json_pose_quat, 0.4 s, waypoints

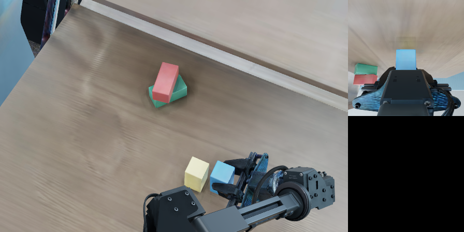R 317 -79 65, -1 78 -62, -100 -2 0, 29. Camera 10 -139 851, 41 21 -89, 45 -90 0
{"arm": {"position": [0.317, -0.079, 0.065], "rotation": [0.305, -0.643, 0.631, 0.309], "gripper": 0.029}}

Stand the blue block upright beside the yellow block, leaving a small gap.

{"arm": {"position": [0.315, -0.082, 0.049], "rotation": [0.319, -0.628, 0.627, 0.333], "gripper": 0.000}}
